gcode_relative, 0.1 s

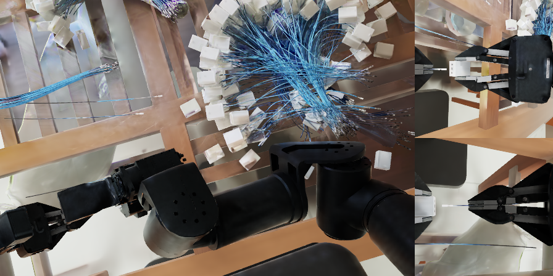R 280 145 20, -1 35 -94, 100 3 0, 24. L 277 226 24, 2 -82 -58, -100 -3 0, 1. Camera 191 16 909, 16 -6 -98, -32 -95 0

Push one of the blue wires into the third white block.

T1 G91 G1 X0.0 Y-0.4 Z-0.1 A0.0 B0.0 C0.0 S0.0
T2 G91 G1 X0.1 Y-1.3 Z-0.3 A0.0 B0.0 C0.0 S0.0
